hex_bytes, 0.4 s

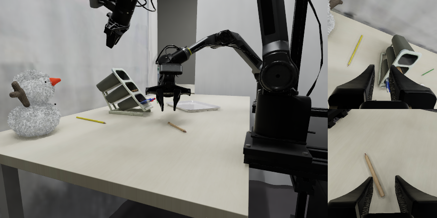R 16 116 694, 1 64 -77, -100 -2 -3, 34. L -173 -100 714, -45 73 51, 23 -46 86, 24. Camera 181, 0 18 98, 100 0 0

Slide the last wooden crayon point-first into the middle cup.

746807894800800800A6A800800800800800800C37
